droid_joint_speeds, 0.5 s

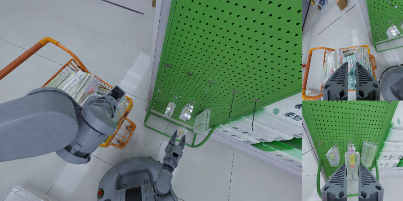R joints -81 -1 -13 -106 9 -3 -50, 433 -341 607, 71 -58 -38, -61 -79 6, 48. L joints -71 24 113 -103 -147 54 63, 579 68 927, 55 14 -82, -57 -66 -49, 30. Base. Camera 342 -63 1431, 40 -13 -91, -15 -99 8

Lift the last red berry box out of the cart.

[0.09, 0.12, 0.12, 0.13, -0.08, 0.00, 0.13, 0.98, -0.17, -0.85, 0.70, 0.65, -0.42, -0.18, 0.01, 0.75, 0.000, 0.000, 0.002]
